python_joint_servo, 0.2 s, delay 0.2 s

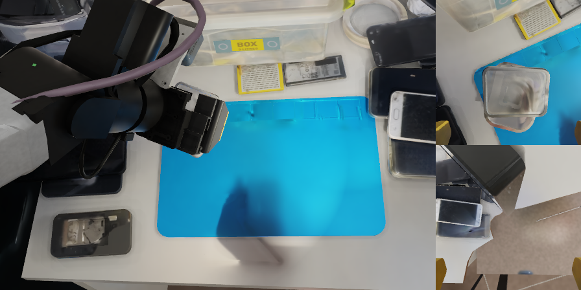R joints -12 78 99 -84 -6 -11, 281 -352 315, 47 1 -88, 1 -100 -1, 94. L joints -30 83 59 -37 -4 -7, 310 147 133, 45 -17 -88, -36 -93 -1, 90. Camera -1 -2 702, 41 15 -90, 6 -99 -13
right.servo_j([-0.208, 1.364, 1.720, -1.458, -0.106, -0.194])
right.gripper.move(0.094)
left.servo_j([-0.521, 1.452, 1.025, -0.653, -0.069, -0.129])
left.gripper.move(0.090)

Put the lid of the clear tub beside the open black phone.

left.servo_j([-0.527, 1.455, 1.024, -0.643, -0.064, -0.118])
left.gripper.move(0.089)
